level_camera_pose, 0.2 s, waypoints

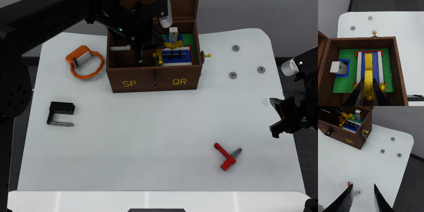R 235 470 238, -33 71 63, 88 0 47, 30. L 7 552 433, 73 68 2, 4 -1 -100, 12. Camera 691, 0 90 43, 100 0 0
R559618309467571563588500547030 L502638358573568502504499400012

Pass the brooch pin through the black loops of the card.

R559617310467570563588499547030 L505638359573568503504500400000
